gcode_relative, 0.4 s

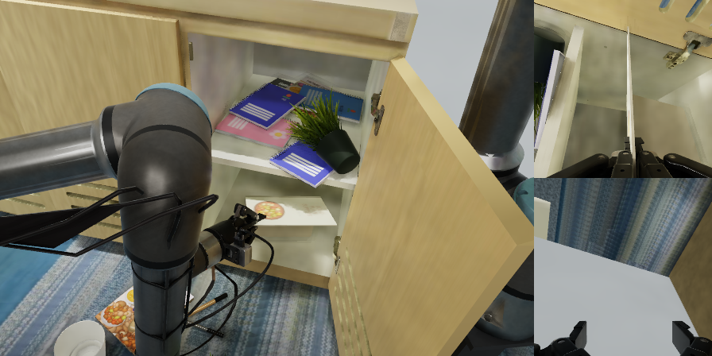R 364 -852 870, 47 -2 -88, 2 100 -1, 88. L 323 -104 345, 68 -69 -24, -31 2 -95, 3. Camera -326 -4 1006, 77 -13 -63, -11 -99 6

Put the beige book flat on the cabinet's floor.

T2 G91 G1 X-10.0 Y1.5 Z-10.7 A-0.4 B-0.2 C-0.4 S0.0
